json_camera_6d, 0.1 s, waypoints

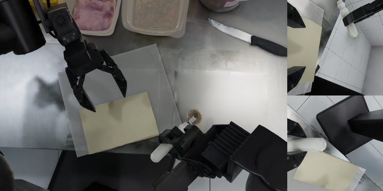R 63 123 735, -31 10 95, -62 -77 -12, 27. L -90 19 767, 38 78 49, -89 45 -3, 81. Camera 855, -4 -13 -99
{"right": {"position": [0.063, 0.123, 0.735], "rotation": [-0.717, 0.629, -0.300, -0.625, -0.771, -0.124], "gripper": 0.027}, "left": {"position": [-0.090, 0.019, 0.767], "rotation": [0.244, 0.429, -0.870, -0.893, 0.450, -0.028], "gripper": 0.081}}

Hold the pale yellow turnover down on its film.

{"right": {"position": [0.080, 0.115, 0.741], "rotation": [-0.719, 0.626, -0.303, -0.622, -0.774, -0.123], "gripper": 0.000}, "left": {"position": [-0.090, 0.019, 0.767], "rotation": [0.238, 0.426, -0.873, -0.892, 0.452, -0.023], "gripper": 0.080}}
